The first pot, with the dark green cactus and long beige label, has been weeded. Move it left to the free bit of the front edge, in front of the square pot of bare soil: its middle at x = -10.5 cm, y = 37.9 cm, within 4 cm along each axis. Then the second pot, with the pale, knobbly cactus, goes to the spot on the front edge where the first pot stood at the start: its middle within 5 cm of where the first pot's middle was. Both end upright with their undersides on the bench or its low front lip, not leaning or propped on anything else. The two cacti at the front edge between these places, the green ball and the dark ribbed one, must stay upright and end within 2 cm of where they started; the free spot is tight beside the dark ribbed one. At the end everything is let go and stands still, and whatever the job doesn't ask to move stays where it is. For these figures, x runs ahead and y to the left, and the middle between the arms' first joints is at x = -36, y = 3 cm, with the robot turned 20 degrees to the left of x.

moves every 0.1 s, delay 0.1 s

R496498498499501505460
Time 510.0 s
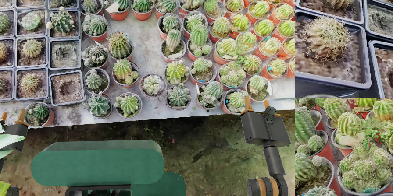C579 R587700288500534594594531489072e577691144 L373715280500538593595472512072e385689137

R493495497498502510460 L502500501
R484490494495503523460e502502504 L502500501
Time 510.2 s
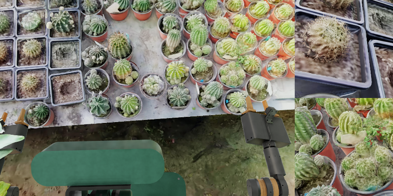C579 R586700287499536593592537486051e576691144 L373715280500538593595472512072e385689137

R476485490492505533463e497504507
R468482487490506539475
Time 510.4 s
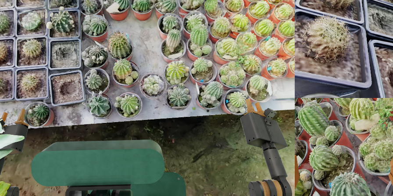C579 R580698284493543590579558479029e575692146 L373715280500538593595472512072e385689137

R463482486489506545486
R462485484484505545495
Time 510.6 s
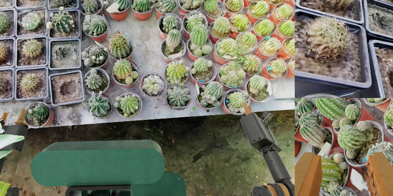C579 R571695280481547586553579469018e571694150 L373715280500538593595472512072e385689137

R461486483480503544500
R462489485472503536500
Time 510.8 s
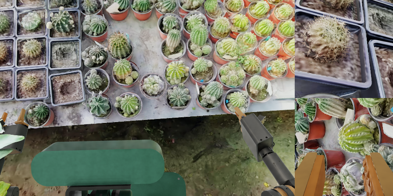C579 R562693276465552578522585453016e568698159 L372715280500538593595472512072e385689137

R463495485464502528500
R471496490466503513500
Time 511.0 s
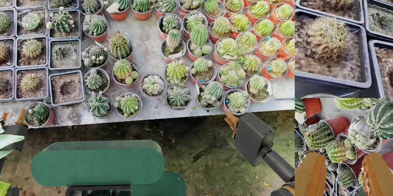C579 R553693270453565560503569428016e569703178 L373715280500538593595472512072e385689137

R477500493467502501500
R484501496477502497500
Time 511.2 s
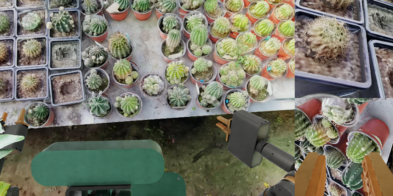C579 R549694267454578541501547412016e568705199 L373715280500538593595472512072e385689137

R491498501488502496500
R495499500495501498500
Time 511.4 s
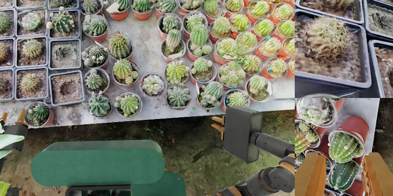C579 R547695267457584533502537407016e566704210 L373715280500538593595472512072e385689137

R499498502
hold
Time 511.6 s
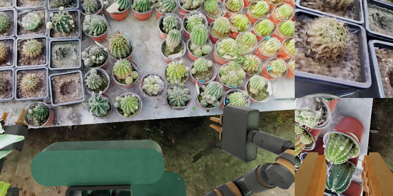C579 R545694268457584533501538407016e565703212 L373715280500538593595472512072e385689137

hold
hold
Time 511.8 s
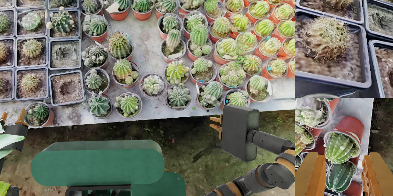C579 R546694268457584533501538407016e565703212 L373715280500538593595472512072e385689137

R500501501499501500500e499500501
R498506502497505500500e498500497
R495512504494510501500e496501491
R493518505491515501500e494501487
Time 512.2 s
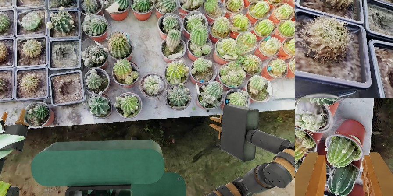C579 R545696269459585533494533406016e564704210 L373715280500538593595472512072e385689137

R491523505489519500500e492501483
R490529504489522499500e491501479
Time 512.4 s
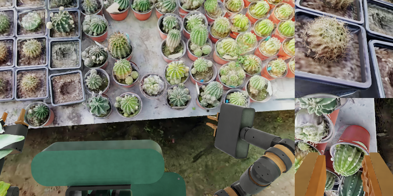C579 R543701270464588532479525406016e563704206 L373715280500538593595472512072e385689137

R490533503489525498500e489500474
R489537501490526496500e487499472
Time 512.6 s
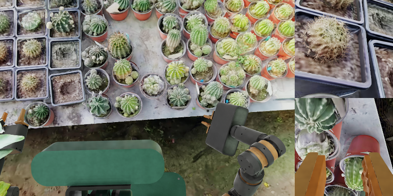C579 R541708271471591531461518410016e561704201 L373715280500538593595472512072e385689137

R488537500492526494500e487497471
R488537496494526493500e487496469
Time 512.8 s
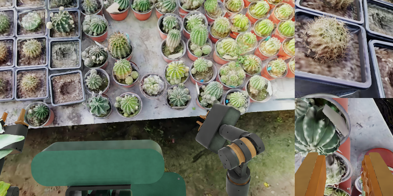C579 R539717272482594530443515419016e558703195 L373715280500538593595472512072e385689137

R487534494498525492500e486494467
R485531492501523491500e486492466
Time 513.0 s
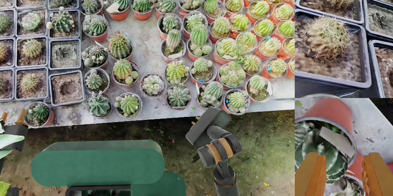C579 R537724271494595531429518432016e555702188 L373715280500538593595472512072e385689137

R483525491504520491500e486491468
R479519490507516493500e487490470
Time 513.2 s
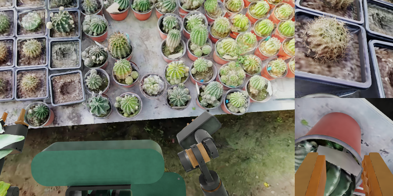C579 R533729269506594535420525445016e552700181 L373715280500538593595472512072e385689137

R476513491509513494500e487489471
R473508492510510495500e487488474
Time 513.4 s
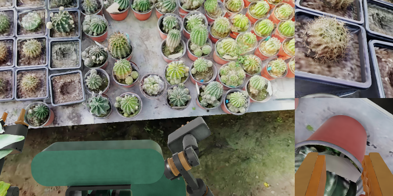C579 R528732268514590541416533457016e549698175 L373715280500538593595472512072e385689137

R470503491511507497500e488488476
R470499492511505498500e490489479
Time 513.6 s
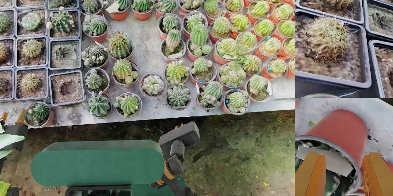C579 R522733266519586548414538465016e547695169 L373715280500538593595472512072e385689137

R472498493510503499500e491490483
R475497494508501501500e493492486
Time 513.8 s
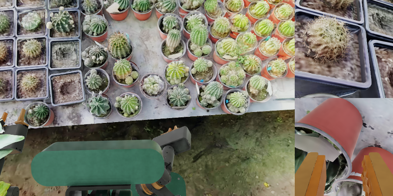C579 R516732265521581554414542471016e545693165 L373715280500538593595472512072e385689137

R481497494505500501500e495494490
R489497497503500500500e497497495
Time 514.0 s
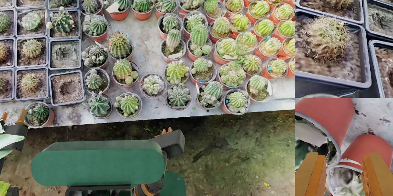C579 R511731264520579557413542473016e544692163 L373715280500538593595472512072e385689137

R496499499e499499499
hold
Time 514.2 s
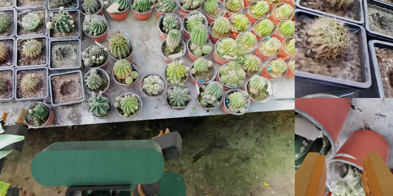C579 R510731263520579558414542473016e543691163 L373715280500538593595472512072e385689137

hold
hold
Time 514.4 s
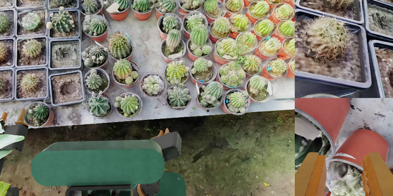C579 R510731263520579558414542473016e543691163 L373715280500538593595472512072e385689137

hold
R501502505
R501504508500501500500
R501507517500502500500
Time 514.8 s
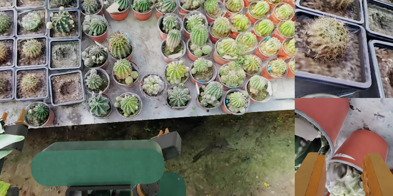C579 R510732264521579558414543473016e543692164 L373715280500538593595472512072e385689137

R501510525
R503514533501502500500
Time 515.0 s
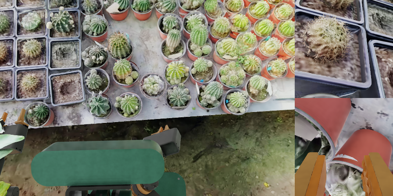C579 R510735269521579558413542474016e542693168 L373715280500538593595472512072e385689137

R503517539501504500500
R503517541500504500500
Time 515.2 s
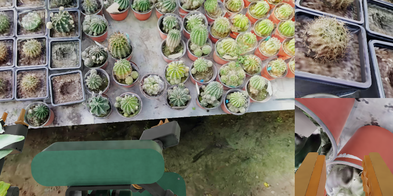C579 R511739277523579557412542477016e541694175 L373715280500538593595472512072e385689137

R503517541500503500500
R505517534
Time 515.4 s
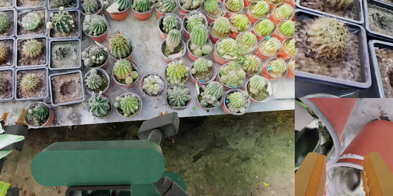C579 R511743286524579557412542479016e540695183 L373715280500538593595472512072e385689137

R506517525
R506512516
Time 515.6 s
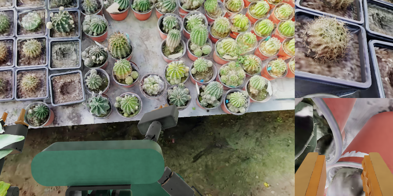C579 R511746292524579557412542479016e540696188 L373715280500538593595472512072e385689137

R505508508
R502504504
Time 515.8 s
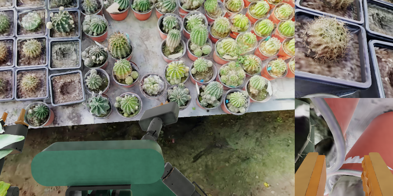C579 R512748294524579557412542479016e541697190 L373715280500538593595472512072e385689137

hold
hold
